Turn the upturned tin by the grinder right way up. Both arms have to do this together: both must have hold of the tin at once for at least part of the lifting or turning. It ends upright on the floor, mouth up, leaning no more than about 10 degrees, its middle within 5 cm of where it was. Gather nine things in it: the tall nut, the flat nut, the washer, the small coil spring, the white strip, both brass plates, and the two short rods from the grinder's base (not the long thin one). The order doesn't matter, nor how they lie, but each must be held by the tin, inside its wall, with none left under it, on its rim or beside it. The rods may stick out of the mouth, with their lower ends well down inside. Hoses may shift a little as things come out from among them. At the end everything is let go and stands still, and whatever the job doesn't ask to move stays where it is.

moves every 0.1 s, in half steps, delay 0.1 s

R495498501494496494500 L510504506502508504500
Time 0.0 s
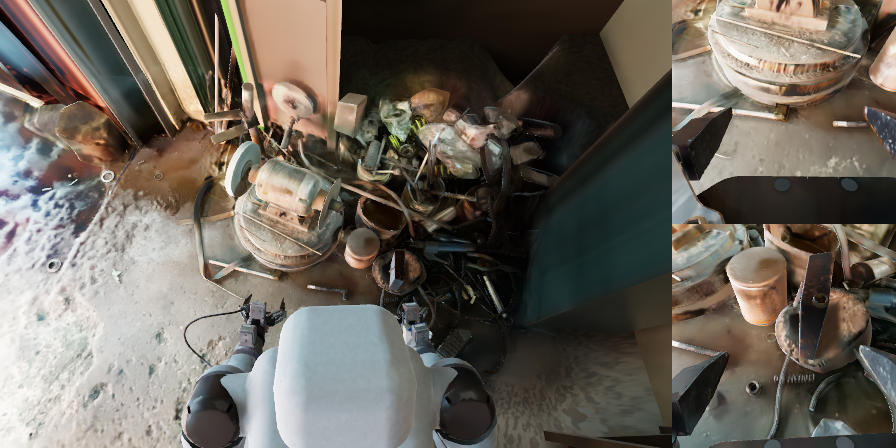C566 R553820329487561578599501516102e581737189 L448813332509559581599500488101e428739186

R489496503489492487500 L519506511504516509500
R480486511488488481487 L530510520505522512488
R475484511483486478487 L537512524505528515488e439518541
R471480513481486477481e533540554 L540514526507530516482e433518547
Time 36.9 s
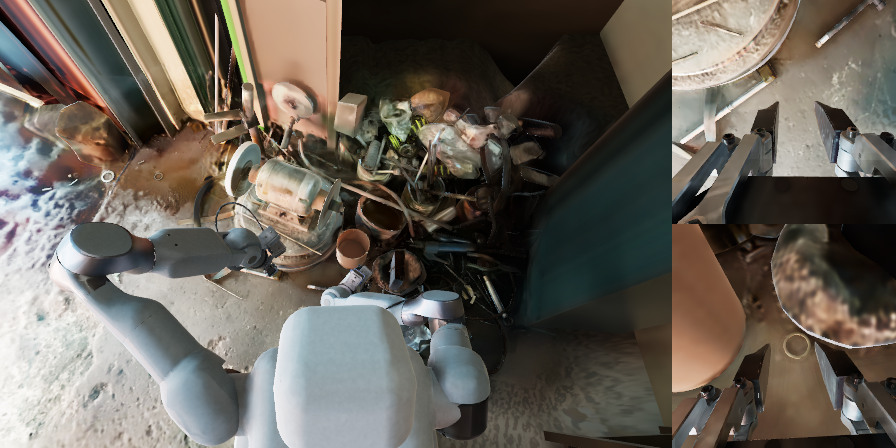C566 R535869361541576550577500436038e573758301 L453808351511599511566501425029e388667313

R505518503
R502516501e496520472
R500510500e498520468
R498514492
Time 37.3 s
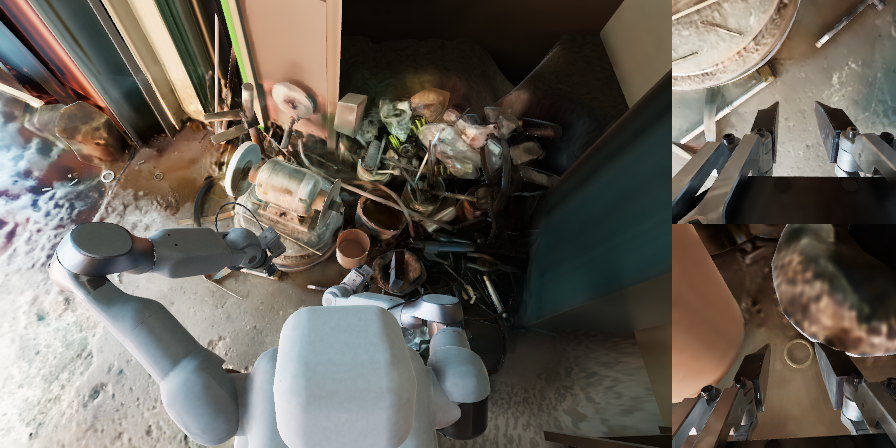C566 R536871363542576550577500436038e573760299 L453808351511599511566501425029e388667313

R494514499
R496514500
R497508498e496510484
R497504498e498510483
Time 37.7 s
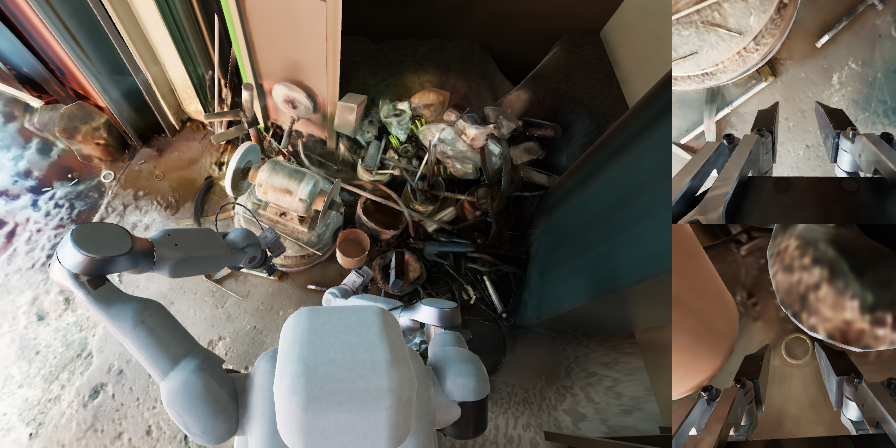C566 R536873362542576550577500436038e571762296 L453808351511599511566501425029e388667313

R497504494
R498504496
R498504496
R496504495
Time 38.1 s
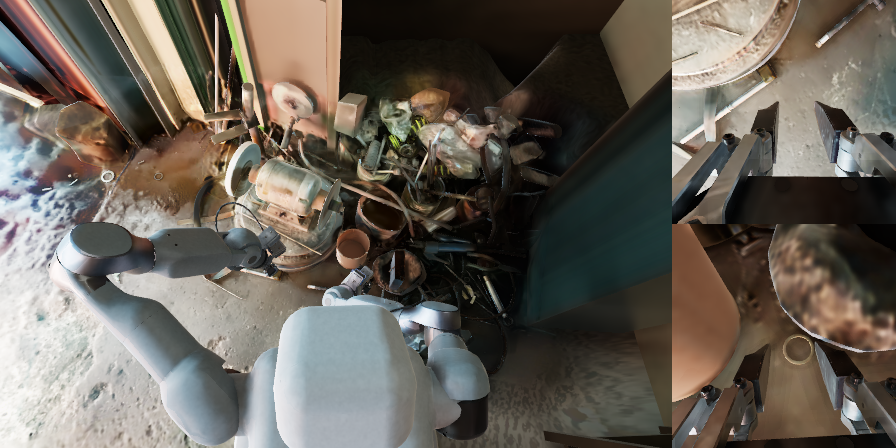C566 R536873363542576550577500436038e571763295 L453808351511599511566501425029e388667313

R498504496
R498504496
R498504496
R498504496
R498504496
R498504496
R498504496
R498504496499500502462
R498506496499500502462
R501506494500500500474
R501504494500500500477
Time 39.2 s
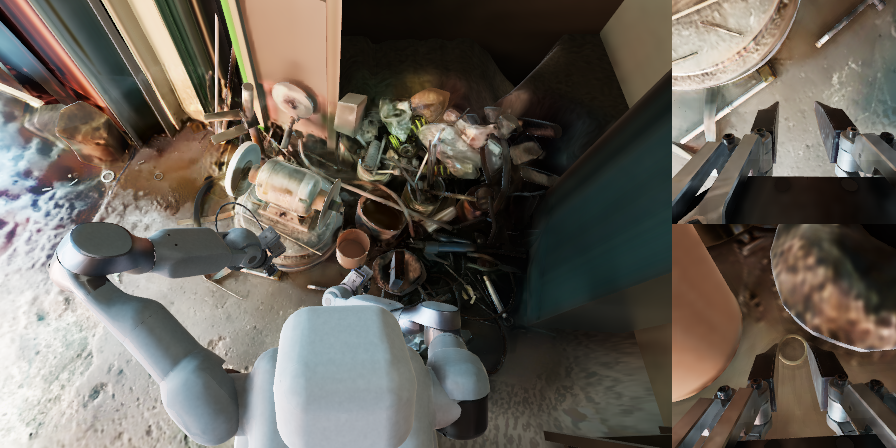C566 R535873363541576550577501436024e571763295 L453808351511599511566501425029e388667312

R501504494500500500477
R500504496500500500477
R500504496
R500504496
R500504496
R500504496
R500504496
R500504496
R500504496
R500504496
R500504496
R500494496
R500482496
R498462496496500502490
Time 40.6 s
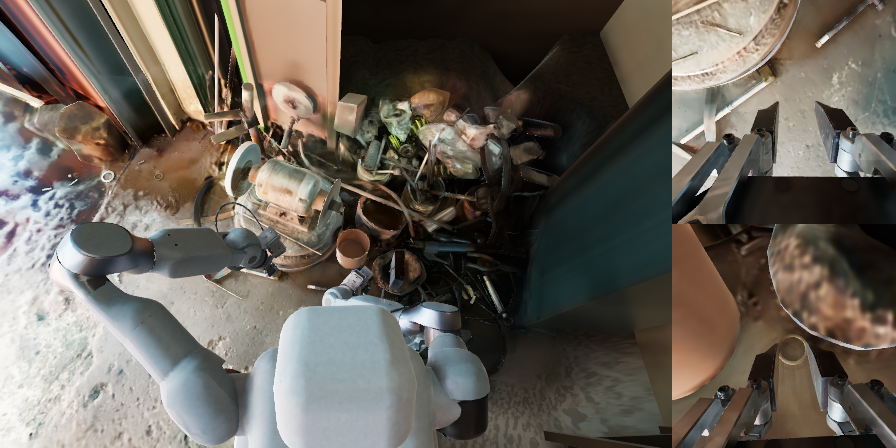C566 R536873362542576550576500435024e572763294 L453808351511599511566501425029e388667312

R494444503496498507490e542492492
R488418509494496515490e562486490
R487404499489498519490
R481388505488498521490
